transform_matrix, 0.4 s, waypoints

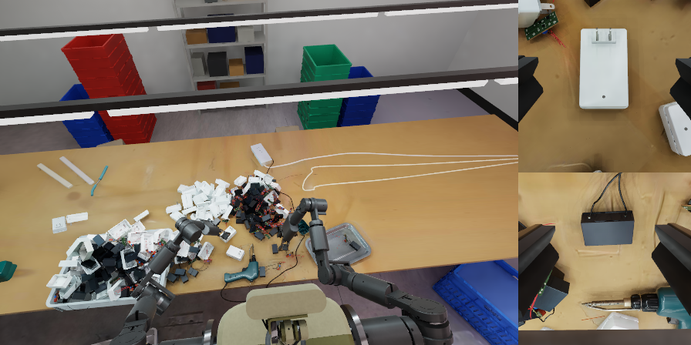R 500 -80 72, 2 28 -96, -100 6 0, 60. L 594 211 96, 37 -38 -85, -72 -70 0, 76. Camera -98 48 1245, 69 -4 -73, -9 -100 -3
right matrix: -0.057 -0.998 0.016 0.500 -0.958 0.060 0.281 -0.080 -0.281 0.001 -0.960 0.072; gripper: 0.060
left matrix: 0.587 -0.719 0.372 0.594 -0.610 -0.695 -0.379 0.211 0.531 -0.004 -0.847 0.096; gripper: 0.076

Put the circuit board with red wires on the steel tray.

right matrix: -0.053 -0.998 0.018 0.498 -0.958 0.056 0.281 -0.069 -0.281 -0.002 -0.960 0.074; gripper: 0.062
left matrix: 0.586 -0.719 0.374 0.594 -0.611 -0.695 -0.380 0.210 0.533 -0.006 -0.846 0.096; gripper: 0.077
